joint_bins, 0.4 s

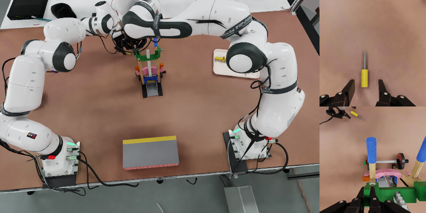R joints 42 34 18 -69 -11 102 57, 419 61 287, 1 -1 -100, 6 -100 1, 11. L joints -24 58 -2 -67 -15 122 101, 664 161 30, -13 -23 -96, -88 47 1, 44. Camera -264 -18 1050, 42 -2 -91, -8 -100 -1

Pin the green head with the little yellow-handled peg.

128 128 128 128 128 128 128 1 128 130 128 129 128 129 128 126
